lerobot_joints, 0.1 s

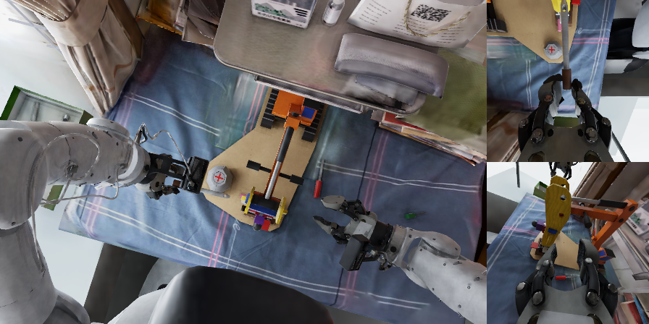R joints 19 -29 -67 -103 -58 4 -54, 316 -137 222, 16 98 -14, 88 -8 46, 39. L joints -57 -80 92 -125 9 -13 21, 287 182 213, -1 -41 -91, -100 -2 2, 16. Camera 218 8 1192, 16 4 -99, 27 -96 0
{"right_j1.pos": 19.0, "right_j2.pos": -29.5, "right_j3.pos": -67.4, "right_j4.pos": -102.9, "right_j5.pos": -58.2, "right_j6.pos": 4.1, "right_j7.pos": -53.6, "right_grip.pos": 33, "left_j1.pos": -56.6, "left_j2.pos": -80.0, "left_j3.pos": 92.1, "left_j4.pos": -124.9, "left_j5.pos": 8.6, "left_j6.pos": -13.2, "left_j7.pos": 21.5, "left_grip.pos": 13}

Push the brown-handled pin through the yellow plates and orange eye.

{"right_j1.pos": 17.7, "right_j2.pos": -31.0, "right_j3.pos": -66.9, "right_j4.pos": -102.3, "right_j5.pos": -55.9, "right_j6.pos": 1.4, "right_j7.pos": -54.4, "right_grip.pos": 33, "left_j1.pos": -58.9, "left_j2.pos": -81.8, "left_j3.pos": 89.3, "left_j4.pos": -122.1, "left_j5.pos": 8.5, "left_j6.pos": -18.0, "left_j7.pos": 21.4, "left_grip.pos": 0}
